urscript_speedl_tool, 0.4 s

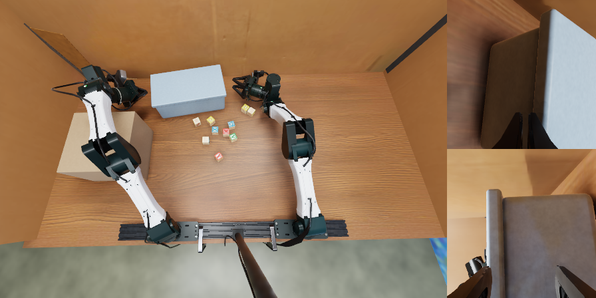R 43 696 575, -91 5 42, 3 100 -5, 44. L -364 652 499, 44 67 60, 73 -66 20, 4. Camera 788, -2 94 33, 100 2 0

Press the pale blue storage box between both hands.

speedl(in_tool([0.007, 0.022, 0.018, 0.02, -0.03, 0.03]), a=5) # right
rq_move(133) # right
speedl(in_tool([-0.003, -0.018, 0.017, 0.01, -0.04, -0.02]), a=5) # left
rq_move(247) # left
